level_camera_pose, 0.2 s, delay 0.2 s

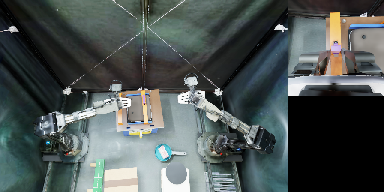R 259 928 476, -13 76 64, -98 -1 -19, 28. L -135 1005 449, -2 87 50, 100 -1 7, 20. Camera 1238, 2 90 45, 100 -2 0
R565732369487576564402499481028 L466751362498587550600499507020

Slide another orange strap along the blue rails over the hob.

R565732369487576563402499481028 L467753362496587549600500507000
